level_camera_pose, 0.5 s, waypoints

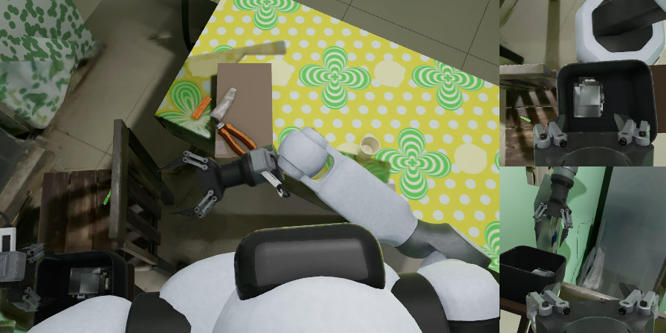R -173 861 238, -95 24 -18, -24 -24 94, 90. L -387 894 68, 19 98 2, 5 1 -100, 75. Camera 1736, 0 95 32, 100 0 0
R457715310405524482476476594090 L403724267519598502505501400075

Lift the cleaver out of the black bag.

R456715309405524480474477594090 L405724263519598501503500400076
